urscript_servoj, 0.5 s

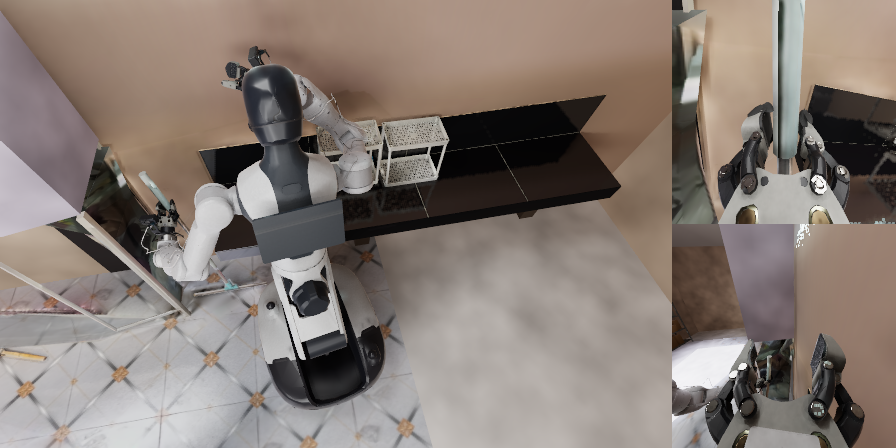R joints -15 -72 53 -112 -12 5 35, 387 98 721, 28 92 29, 96 -28 -4, 80. L joints 98 -59 -100 -56 72 -46 68, 359 498 202, 89 -21 40, -31 -93 20, 32. Camera -772 68 1480, 52 -16 -84, -31 -95 -1
servoj([-0.2657, -1.2552, 0.9335, -1.9597, -0.2021, 0.0825, 0.6107]) # right
rq_move(86) # right
servoj([1.7095, -1.0275, -1.7531, -0.9826, 1.2522, -0.8103, 1.1802]) # left
rq_move(187) # left

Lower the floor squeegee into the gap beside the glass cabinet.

rq_move(85) # right
servoj([1.5607, -0.9983, -1.6447, -0.9142, 1.1465, -0.7666, 1.0258]) # left
rq_move(255) # left
